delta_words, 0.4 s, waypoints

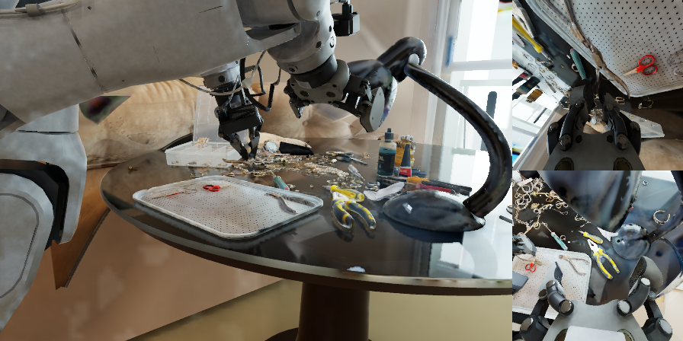R 129 37 551, 45 59 67, 82 2 -57, 121. L -14 124 716, 31 94 10, -95 31 3, 4. Camera 198, 0 21 98, 100 -1 0

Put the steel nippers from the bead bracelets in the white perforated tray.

L left 4 down 34 near 51 cw 2 tipleft 1 close 4
